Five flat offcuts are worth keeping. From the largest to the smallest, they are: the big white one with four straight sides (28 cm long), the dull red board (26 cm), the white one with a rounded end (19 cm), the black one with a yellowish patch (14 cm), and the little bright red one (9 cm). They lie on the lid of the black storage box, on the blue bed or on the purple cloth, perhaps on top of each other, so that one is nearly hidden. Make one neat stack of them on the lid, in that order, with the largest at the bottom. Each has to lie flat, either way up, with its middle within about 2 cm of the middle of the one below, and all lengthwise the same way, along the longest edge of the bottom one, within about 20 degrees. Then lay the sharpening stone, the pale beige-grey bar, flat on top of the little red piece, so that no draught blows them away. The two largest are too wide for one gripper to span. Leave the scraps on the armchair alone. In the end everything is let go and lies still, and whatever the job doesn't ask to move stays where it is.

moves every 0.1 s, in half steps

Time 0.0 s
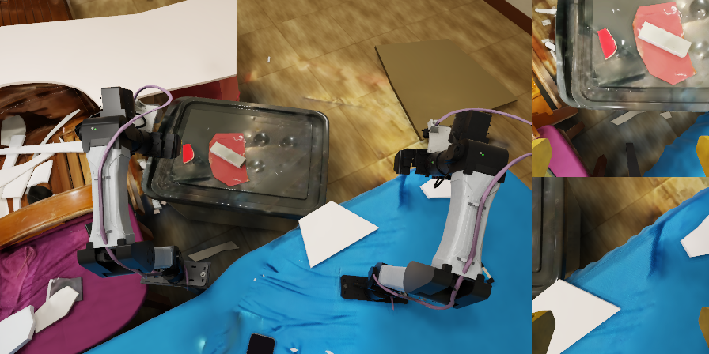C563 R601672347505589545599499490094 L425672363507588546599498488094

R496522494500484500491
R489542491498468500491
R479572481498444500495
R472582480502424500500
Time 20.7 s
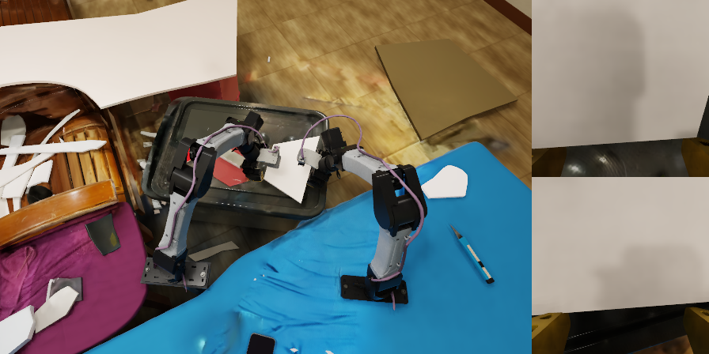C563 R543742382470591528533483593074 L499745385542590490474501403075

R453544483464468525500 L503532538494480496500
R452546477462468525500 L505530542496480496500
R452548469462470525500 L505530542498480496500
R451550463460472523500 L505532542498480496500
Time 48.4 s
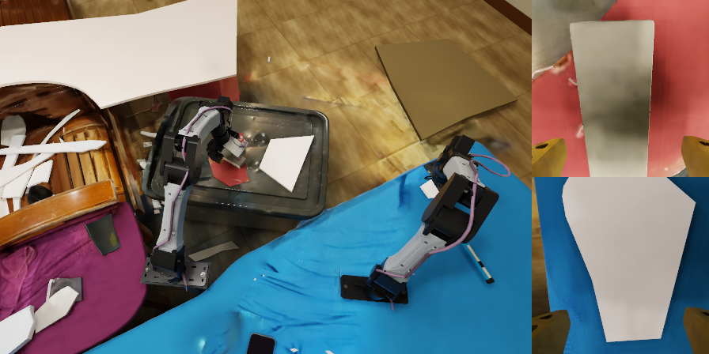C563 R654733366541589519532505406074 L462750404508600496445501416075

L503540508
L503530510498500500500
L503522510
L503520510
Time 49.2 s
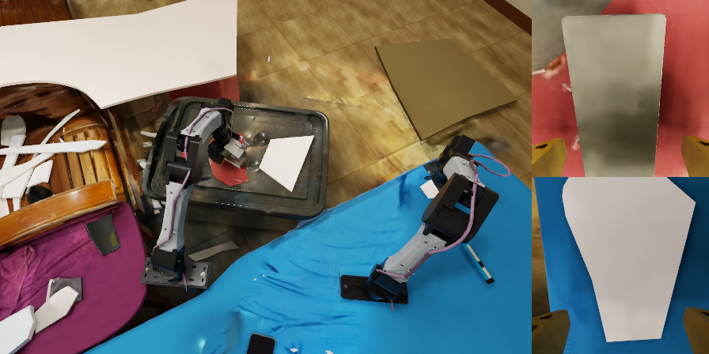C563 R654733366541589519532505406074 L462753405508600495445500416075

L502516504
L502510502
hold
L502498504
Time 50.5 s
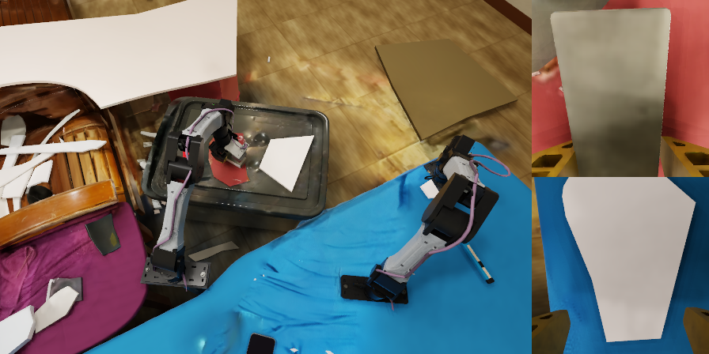C563 R654733366541589519532505406074 L462754405508600494445499416046

L502500500500500500460
L500480500504500498490
L500460500508500497490
L488436495508496497490
L475412490510490497490
L432414471510470497490
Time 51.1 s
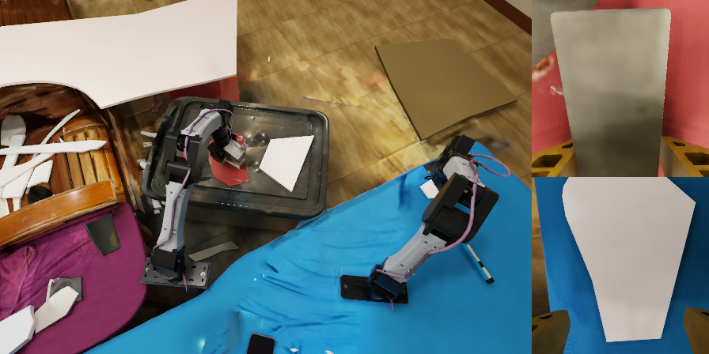C563 R654733366541589519532505406074 L460753403508600494447499415046

L393418458512450497490
L372430455514436497490
L375444467516432497490
L392458480520436499490
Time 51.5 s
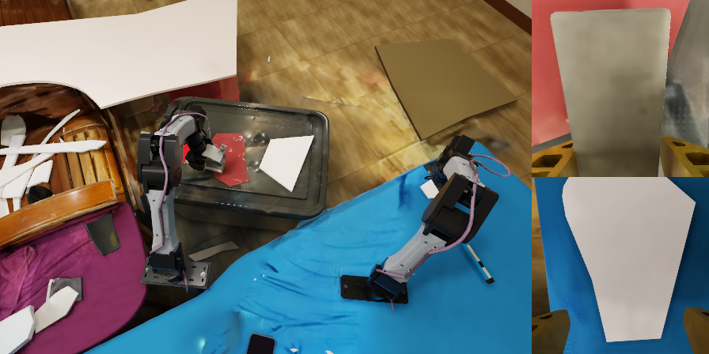C563 R654733366541589519532505406074 L442749393508599494470497405046

L406466481518442499490
L421472484518448499490
L427474487518454501490
L442486496516464501490
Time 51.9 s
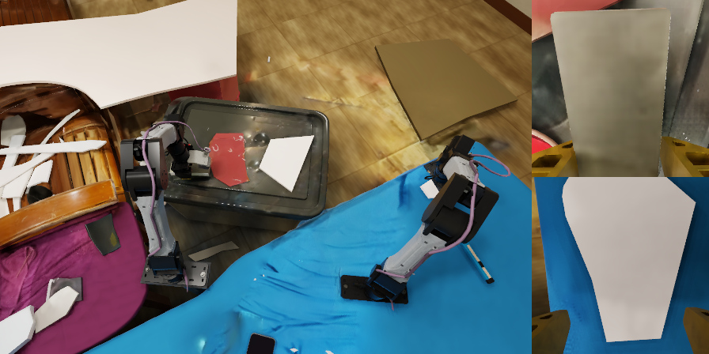C563 R654733366541589519532505406074 L427751387509600497497497400046

L454496501514474501490
L475502510510484501490
L489508511506492500490
L495508510502496500490
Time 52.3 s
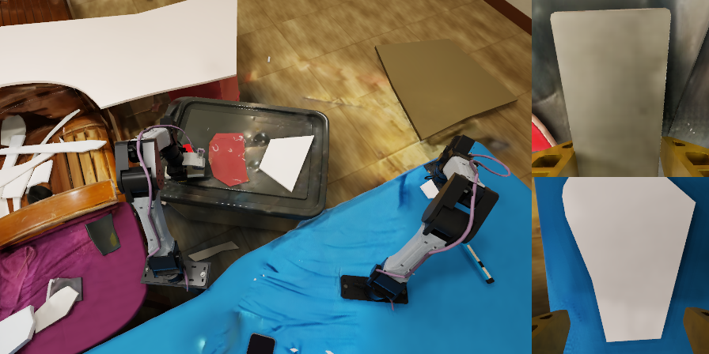C563 R654733366541589519532505406074 L422754386509600500507499400046

L496512506
L496504506
L497494508
L497494508
L497494508
L497494508
L497494508
L497494508
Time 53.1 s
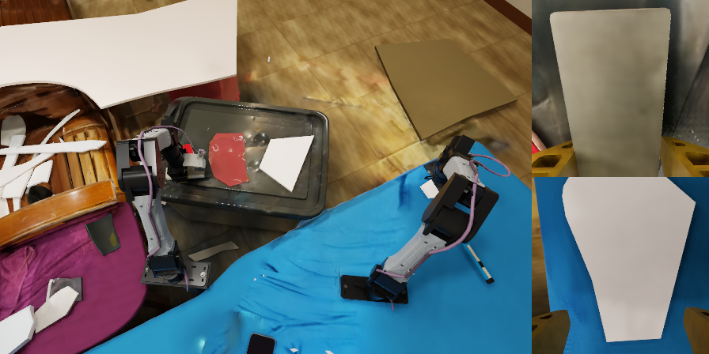C563 R654733366541589519532505406074 L422756386509600499507498400046

L497494508
L498494506
L498494504
L500496502
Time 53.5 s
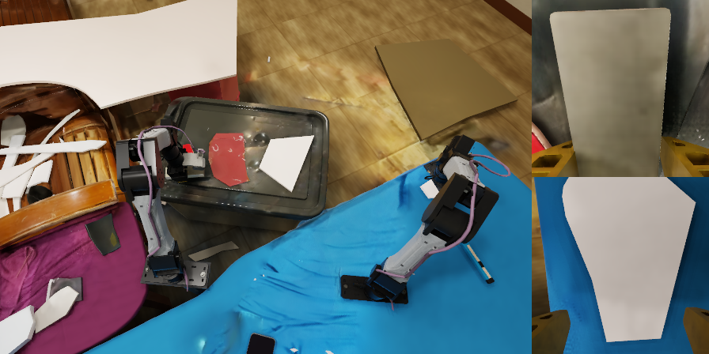C563 R654733366541589519532505406074 L422756387509600500508499400046

L500496502
L500496502
L500496502
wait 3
L500498498498500500540
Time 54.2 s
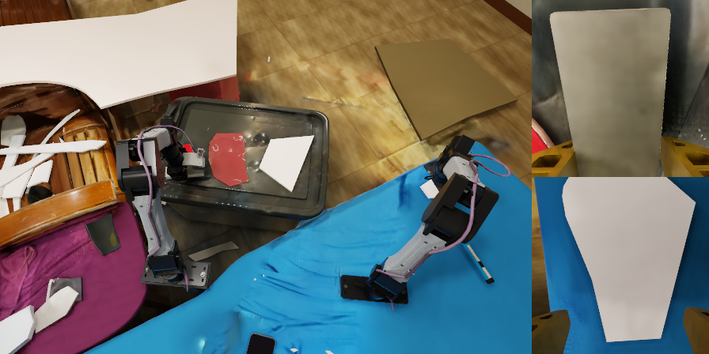C563 R654733366541589519532505406074 L422756387509600500509499400048

L500498498498500500540
L500498498498500500540
L501504490496500500511
L501506486496500500507
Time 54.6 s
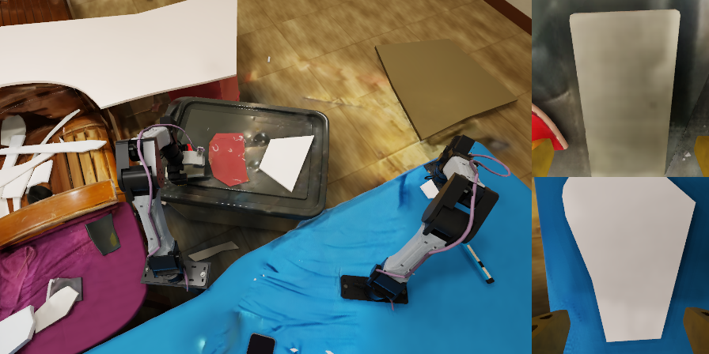C563 R654733366541589519532505406074 L421755388509600501509501400092

L501506488
L501506490
L501506490
L501504492
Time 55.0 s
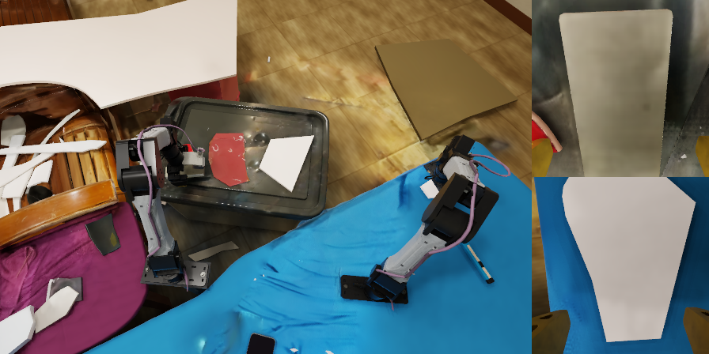C563 R654733366541589519532505406074 L422755387509600500509499400093

L500482496504500500500
L500460502510500501500
L504426504514498501500
L509400507516496501500
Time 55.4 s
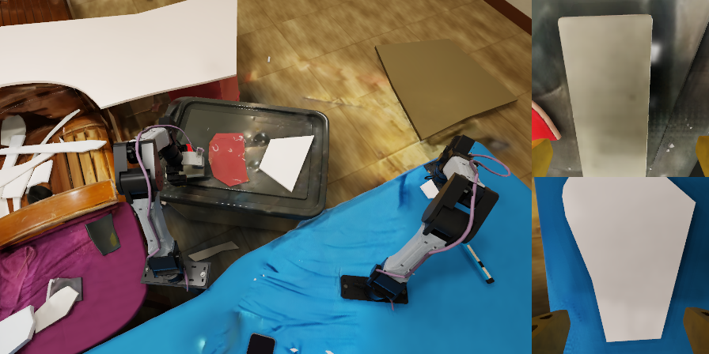C563 R654733366541589519532505406074 L422752386509600502509501400093

L534414502508466501500
L558438494500438500500
L581470490494414498500
L589488488492400497500
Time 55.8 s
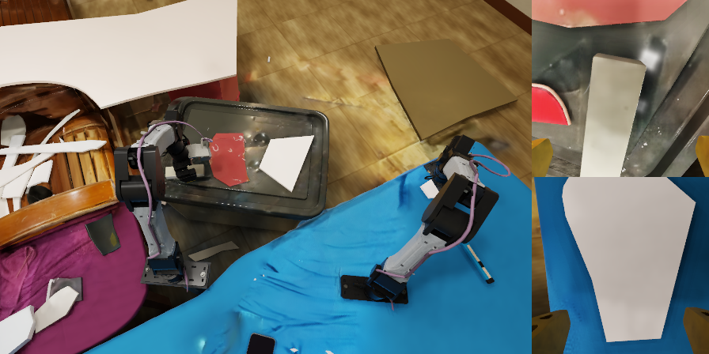C563 R654733366541589519532505406074 L431741385508600505534502406093

L585498488494390496500
L581502488496386496500
L580500492498384498500
L582498500502382498500
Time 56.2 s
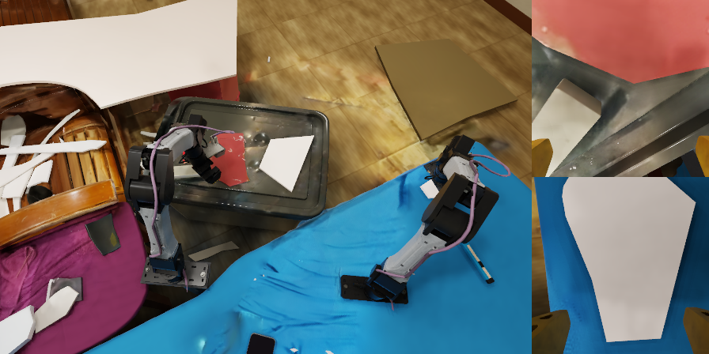C563 R654733366541589519532505406074 L445743381506600502575497435093

L583498504504382496500
L582500502506382496500
L582504502506382494500
L584504502508382493500
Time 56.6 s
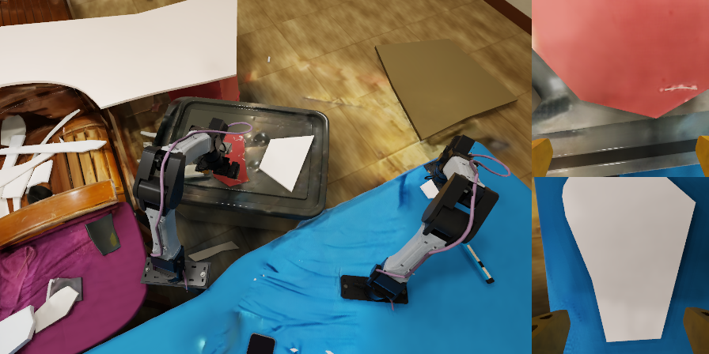C563 R654733366541589519532505406074 L460744378507600504598494482093

L583506504508384493500
L579508504508386495500
L561510508508404497500
L547510513508420499500
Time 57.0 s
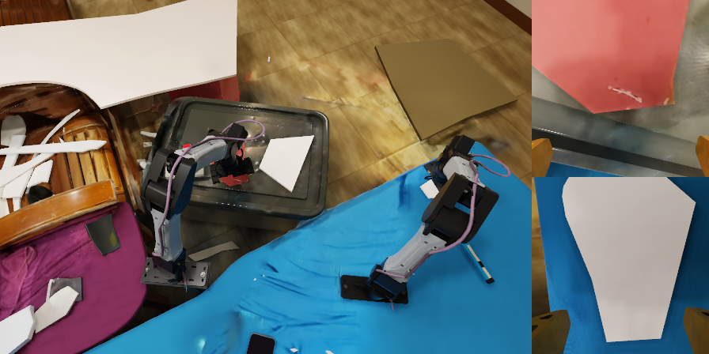C563 R654733366541589519532505406074 L472744375506600507595492529093

L526510520508446501500
L512508525508466501500
L506506526508482501500
L504504524508492503500
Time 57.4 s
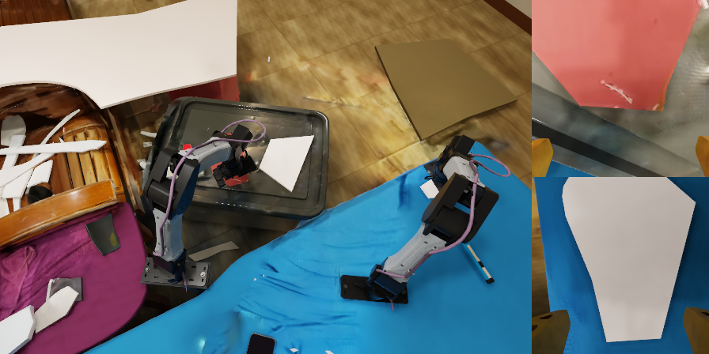C563 R654733366541589519532505406074 L474744375506599509589491546093

L504506522508496503500
L504504522508498503500
L503504518506500504500
L503502512
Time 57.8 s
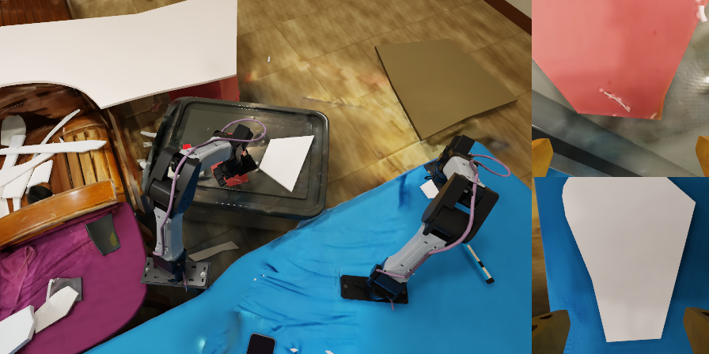C563 R654733366541589519532505406074 L474745377504599511588491547093

L502502506
hold
hold
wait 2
L502518494496502502500
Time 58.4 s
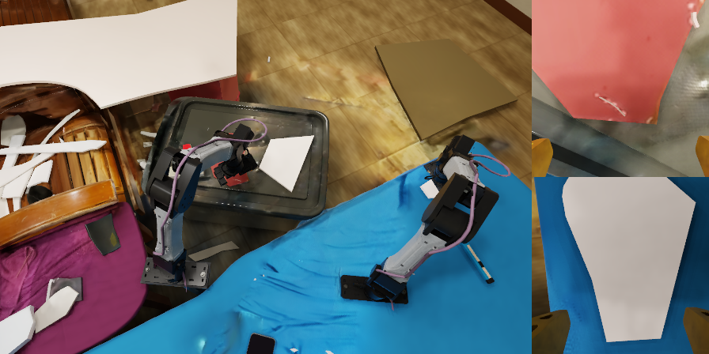C563 R654733366541589519532505406074 L474745378504599512588491547093

L501536492492502505500
L501548492490502505500
L500550494490500505500
L500534498492500505500
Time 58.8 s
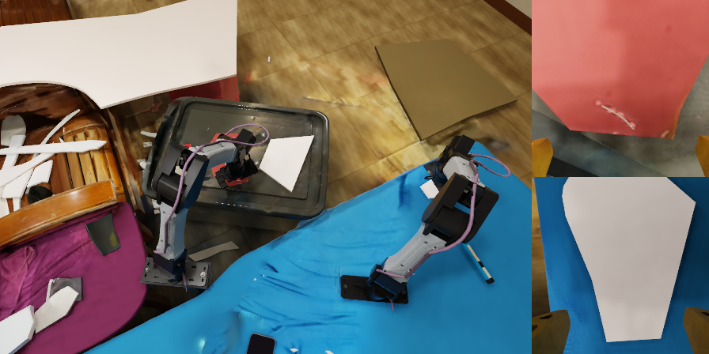C563 R654733366541589519532505406074 L474752377501600507588496546093

L502522502
L502510504
hold
hold
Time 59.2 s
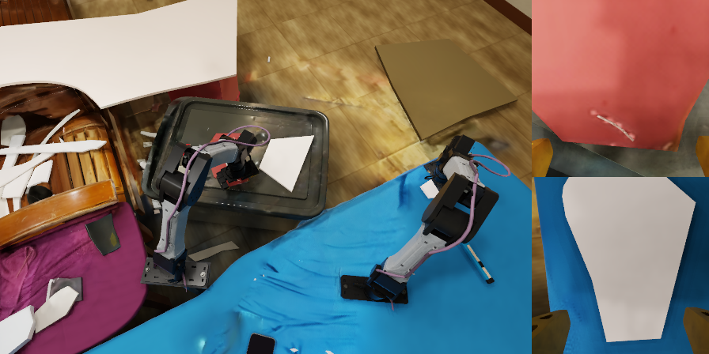C563 R654733366541589519532505406074 L475755377500600506589497546093

hold
L498508498498500502500
L498514496496500502500
L498518496
L500518496496500502500
L500512498
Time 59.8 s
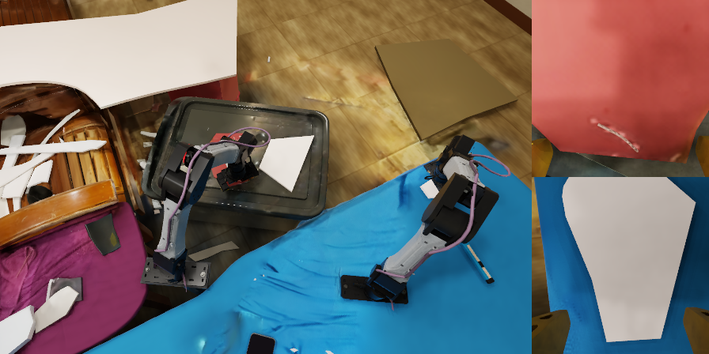C563 R654733366541589519532505406074 L474757377499600504589499546093

L500510500498500502500
L500504500
hold
L500504498
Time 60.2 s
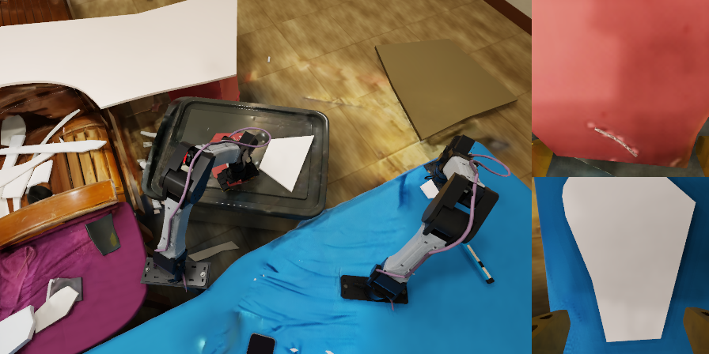C563 R654733366541589519532505406074 L474758377498600504589500546093

L500504496
L498504496
L498504496
L498502496
L498502496
L498502496
L498502496
L498502496
L498502496
L500502496
L500502496498500500460
L498502496498500500460
L498502496498500500460
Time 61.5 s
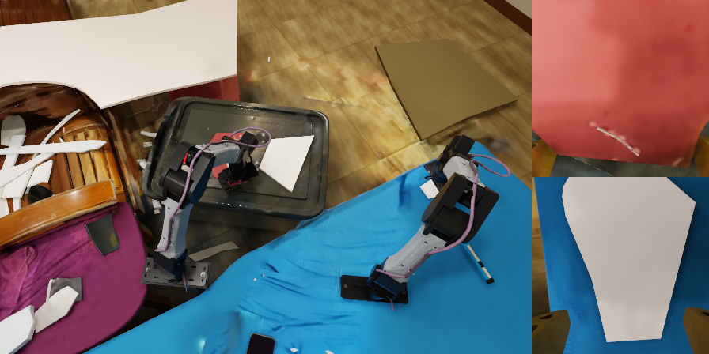C563 R654733366541589519532505406074 L474758377498600504589500546088

L500502498498500500460
L500502498498500500460
L498502496
L500502498
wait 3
